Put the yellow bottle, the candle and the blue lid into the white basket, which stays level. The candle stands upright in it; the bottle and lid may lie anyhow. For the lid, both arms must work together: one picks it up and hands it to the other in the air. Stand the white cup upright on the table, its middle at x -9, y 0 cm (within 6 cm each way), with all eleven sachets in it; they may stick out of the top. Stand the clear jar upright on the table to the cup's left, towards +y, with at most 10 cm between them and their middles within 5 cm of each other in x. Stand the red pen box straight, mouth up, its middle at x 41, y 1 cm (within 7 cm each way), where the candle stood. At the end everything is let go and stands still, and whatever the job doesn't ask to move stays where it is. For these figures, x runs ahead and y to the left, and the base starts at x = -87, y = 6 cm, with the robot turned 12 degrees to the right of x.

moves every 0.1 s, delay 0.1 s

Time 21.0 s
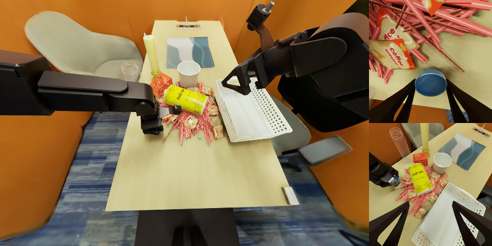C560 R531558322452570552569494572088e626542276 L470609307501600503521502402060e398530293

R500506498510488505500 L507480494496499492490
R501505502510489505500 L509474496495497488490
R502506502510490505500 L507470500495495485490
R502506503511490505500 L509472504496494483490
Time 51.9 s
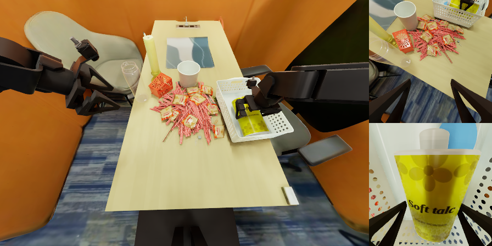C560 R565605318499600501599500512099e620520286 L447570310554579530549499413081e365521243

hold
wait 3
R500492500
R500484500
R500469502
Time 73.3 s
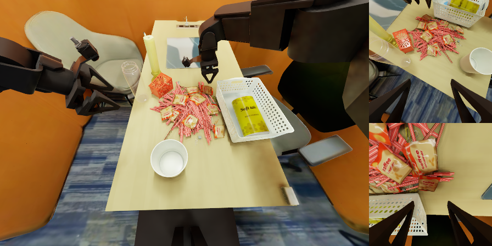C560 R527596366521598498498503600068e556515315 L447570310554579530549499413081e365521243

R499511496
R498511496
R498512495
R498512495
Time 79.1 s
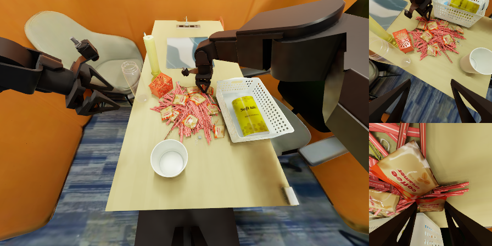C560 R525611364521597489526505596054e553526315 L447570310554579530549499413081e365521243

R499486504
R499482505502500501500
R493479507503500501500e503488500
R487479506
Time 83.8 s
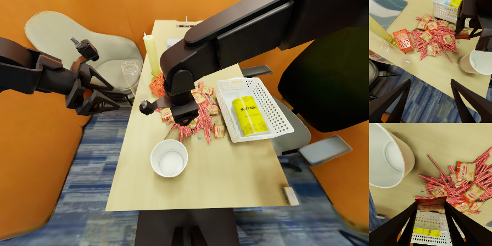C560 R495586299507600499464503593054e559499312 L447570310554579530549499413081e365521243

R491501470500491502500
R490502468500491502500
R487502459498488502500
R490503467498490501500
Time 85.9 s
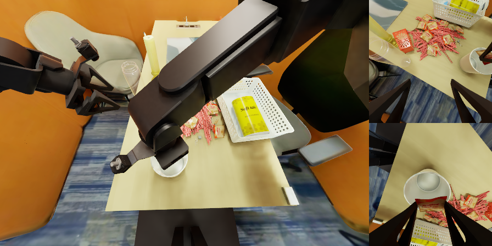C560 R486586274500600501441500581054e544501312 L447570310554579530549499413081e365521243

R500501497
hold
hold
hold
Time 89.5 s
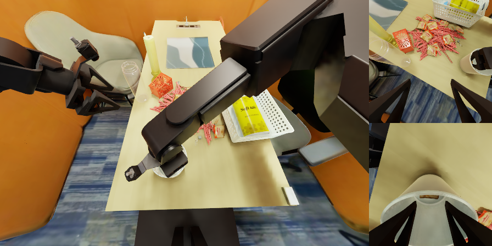C560 R486602273500600500440500580057e543519315 L447570310554579530549499413081e365521243

R499486507
R498481505
R497471505
R498466504
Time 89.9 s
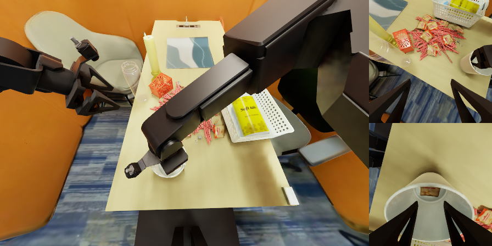C560 R487600274501600498442502581052e545517315 L447570310554579530549499413081e365521243

R498462502
R499462501
R499474508501499503517e507470496
R499486515500500504517e511478497
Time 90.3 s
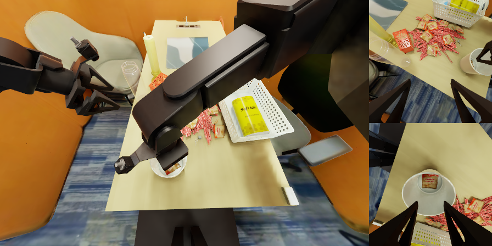C560 R486589274500600498441502581056e548510314 L447570310554579530549499413081e365521243

R502494528499502504510
R502497537497504506500
R501499545498506507500
R500500545498506507500
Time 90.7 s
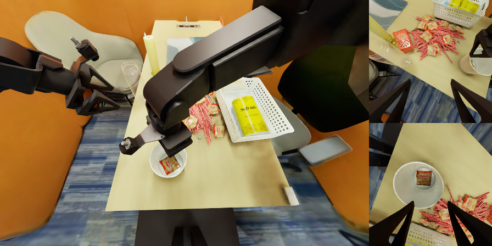C560 R487587286491599493442501582068e557507314 L447570310554579530549499413081e365521243

R499501539497505506500
R500503538496506506500
R500503539497505507500e520517500
R500503539497505507500e518518499
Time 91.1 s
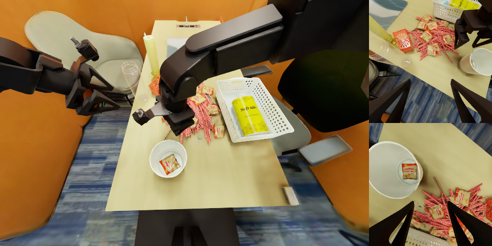C560 R488589298485598489445501584068e564509314 L447570310554579530549499413081e365521243

R499504538496506508500
R499504540497505507500
R500503540497505507500
R499506539497506507500
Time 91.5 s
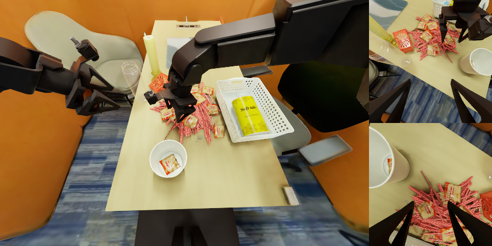C560 R488591311475595483448502586068e569515314 L447570310554579530549499413081e365521243

R498507534497506507500
R497507529497505506500
R497503519498503504500
R496502516499502503500
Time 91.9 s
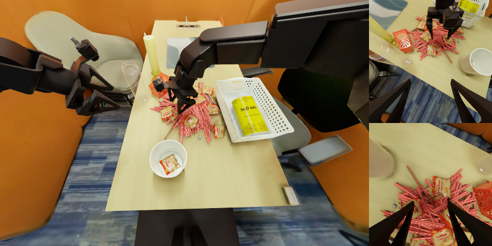C560 R489595323467592480453502588068e570520314 L447570310554579530549499413081e365521243

R494501512499501504500
R493502512499502504500e497512501
R492501508499500503500
R491500506499500503500
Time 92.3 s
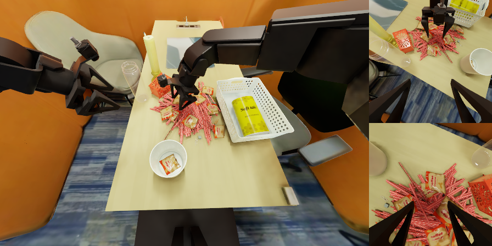C560 R490598328464591480456503590068e570523314 L447570310554579530549499413082e365521243

R491497504
R490498502
R490501501500499503500
R489502501499500503500
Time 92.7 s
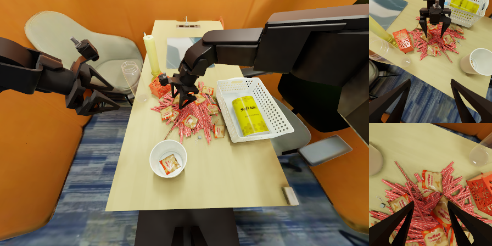C560 R489599331462590480456502590068e570525314 L447570310554579530549499413082e365521243

R491501500
R491497499
R491495498
R491495498
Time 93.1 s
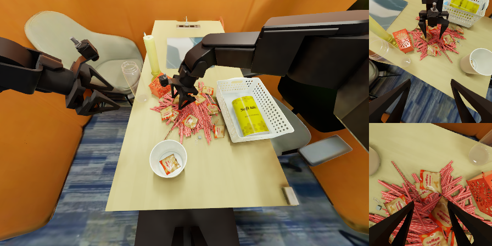C560 R489601331462590479458503591068e569527314 L447570310554579530549499413082e365521243

R491495498
R491495497
R493496497
R497497499
R498498499
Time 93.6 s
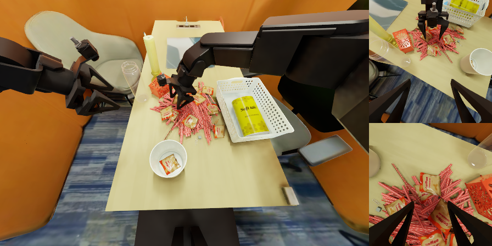C560 R488600331461590479457502590068e568527314 L447570310554579530549499413082e365521243

R498498499
R499499499
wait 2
R495501497
R490503495
R486505491499500501500
R487507489
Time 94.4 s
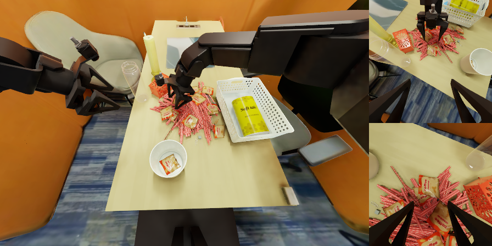C560 R484600330460589480457501590068e567527314 L447570310554579530549499413082e365521243

R489508489499501500500
R489507491
R492508491
R494510493
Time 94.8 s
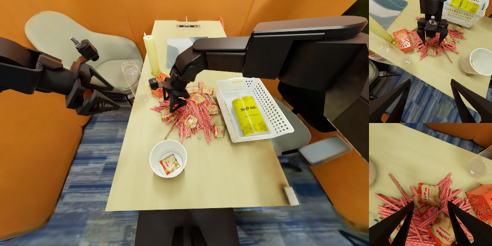C560 R480602328459589480459501591068e564529314 L447570310554579530549499413082e365521243

R497512495
R498512497
R498511498
R499511499
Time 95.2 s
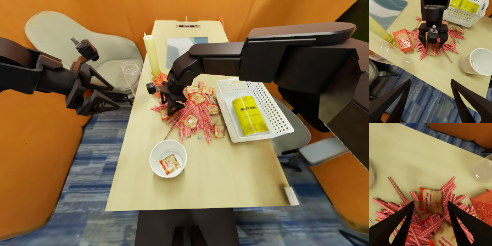C560 R478604326459589479457502590068e563531315 L447570310554579530549499413082e365521243

R500511500
R500512500
R500511500
R499510500
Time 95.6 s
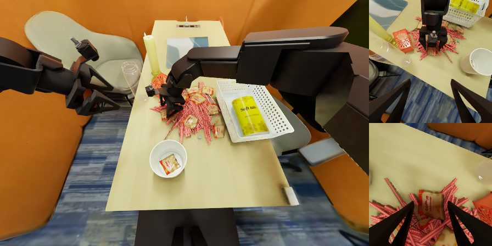C560 R477607325459589479457501590068e562533314 L447570310554579530549499413082e365521243

R500509500
R500510500
R501509500
R501508500
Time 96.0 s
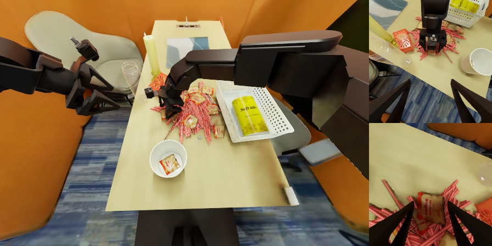C560 R476608325459589479458501591068e560534314 L447570310554579530549499413082e365521243

R502507501
R503506501
R504506501
R504506501
R504506501
R503505501
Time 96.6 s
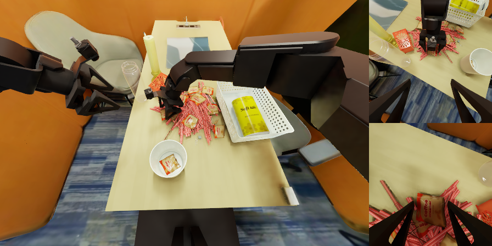C560 R476610325459589479458502591068e560535314 L447570310554579530549499413082e365521243

R502503501
hold
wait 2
R500500500500500500495
R500500500500500500495
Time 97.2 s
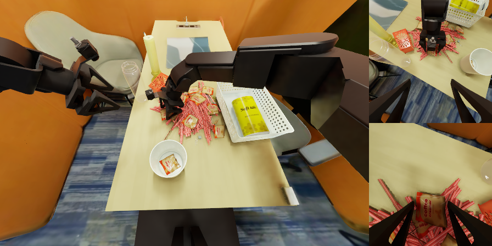C560 R476610325459589479458502591067e560535314 L447570310554579530549499413082e365521243

R500500500500500500495
R500499500500500500495
R500500500500500500495
R500500500500500500495
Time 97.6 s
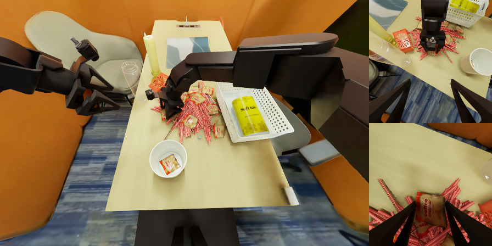C560 R476610325459589479458502591059e560535314 L447570310554579530549499413082e365521243

R500499500500500500495
R500499500500500500495
R500500500500500500495
R500499499500500500508
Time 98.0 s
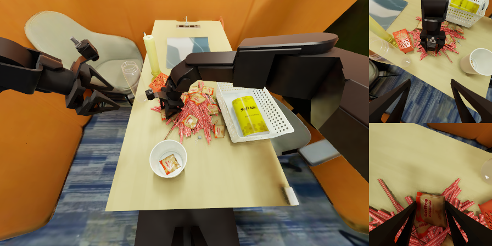C560 R476610325459589479458502591058e560535314 L447570310554579530549499413082e365521243

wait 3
R501498500
R501496501
R502492502
R503489504501500500500
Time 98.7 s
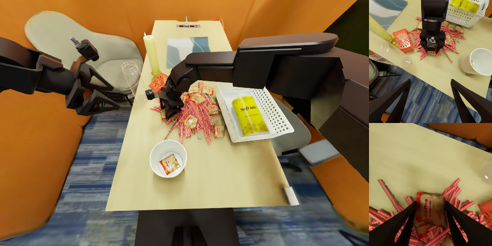C560 R476610325459589479458502591058e560535314 L447570310554579530549499413082e365521243

R504486506
R505482507
R505483510
R504487510503501500500
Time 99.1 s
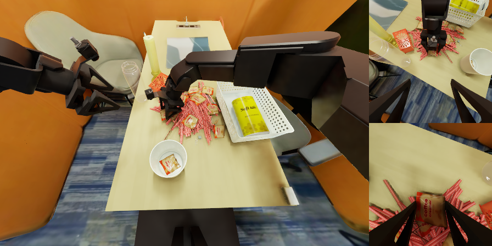C560 R477609324460589478458503591058e560535314 L447570310554579530549499413082e365521243

R502491506
R501491505
R502491505
R502491506
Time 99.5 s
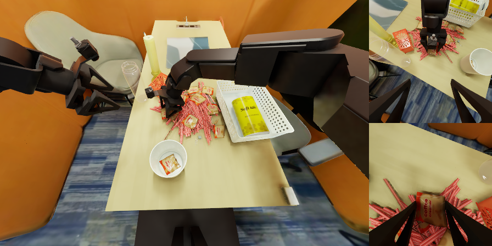C560 R477608325460589479458503591058e561533314 L447570310554579530549499413082e365521243

R502493505
R501495504
R500498501
hold
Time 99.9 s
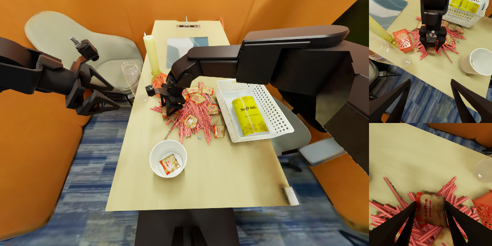C560 R478606326460589480458502591058e562532315 L447570310554579530549499413082e365521243

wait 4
R501493499
R504488497501499500500
R506480490502498498500
R506477482502498496500
R505472469504495495500
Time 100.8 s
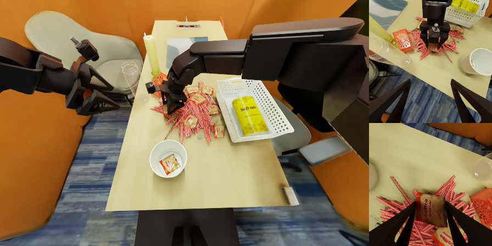C560 R480599324462591482459501591058e565527314 L447570310554579530549499413082e365521243

R505470460504493493500
R505477456503492493500
R503485458504493493500e501489500
R504491458503494493500e499495500
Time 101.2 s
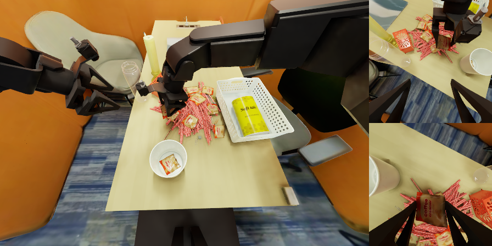C560 R481590313471595487454498589058e567519314 L447570310554579530549499413082e365521243

R502492456502494494500
R502491458503494493500
R501492458503493493500
R499498455503492493500
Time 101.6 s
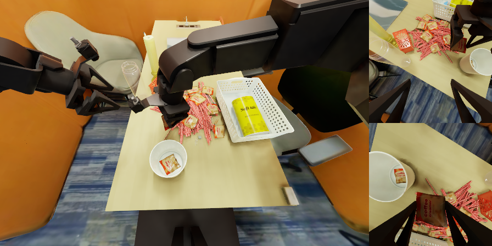C560 R484585298482598492451498587058e565516314 L447570310554579530549499413082e365521243

R500502453503492492500
R502503456503493492500
R501501469502494495500
R501502474501494496500e478485500
